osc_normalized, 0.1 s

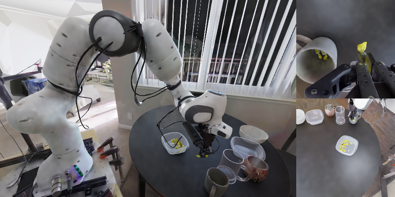R 548 -292 147, 2 -1 -100, 51 86 0, 11. Camera 71 -507 663, 51 76 -41, 83 -56 -1

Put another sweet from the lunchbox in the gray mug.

[-0.028, -0.118, 0.012, 0.000, -0.001, 0.055, 1.00]
